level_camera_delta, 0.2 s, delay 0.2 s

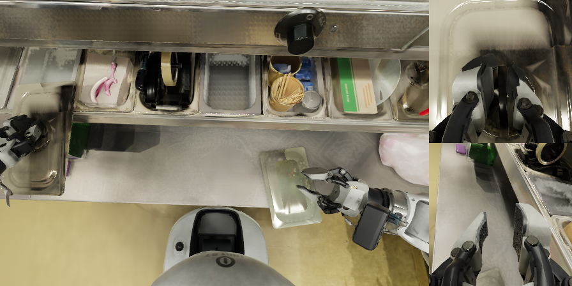R 188 451 37, -94 10 33, 27 -40 88, 28. L -411 456 163, 13 54 83, 99 -15 -6, 9. Camera 762, 0 97 26, 100 0 0

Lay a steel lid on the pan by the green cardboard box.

R500500500500500500499 L494500565496497506491
